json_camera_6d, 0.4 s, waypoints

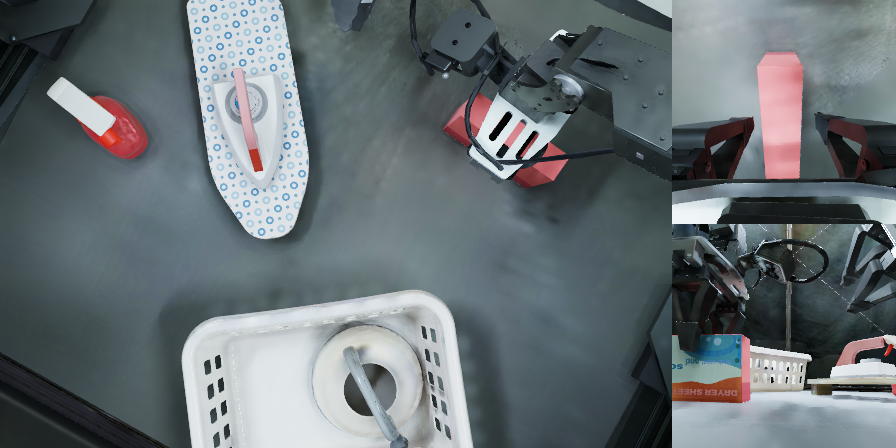R 14 -198 625, -5 96 27, 25 -25 93, 48. L 187 -98 702, -2 7 100, 60 -80 7, 58. Camera 759, 0 -7 -100
{"right": {"position": [0.014, -0.198, 0.625], "rotation": [-0.966, -0.117, 0.232, 0.255, -0.252, 0.934], "gripper": 0.048}, "left": {"position": [0.187, -0.098, 0.702], "rotation": [-0.802, -0.596, 0.030, 0.597, -0.799, 0.069], "gripper": 0.058}}

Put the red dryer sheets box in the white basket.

{"right": {"position": [0.014, -0.198, 0.626], "rotation": [-0.963, -0.119, 0.241, 0.264, -0.254, 0.931], "gripper": 0.048}, "left": {"position": [0.191, -0.095, 0.706], "rotation": [-0.800, -0.598, 0.045, 0.600, -0.797, 0.070], "gripper": 0.053}}
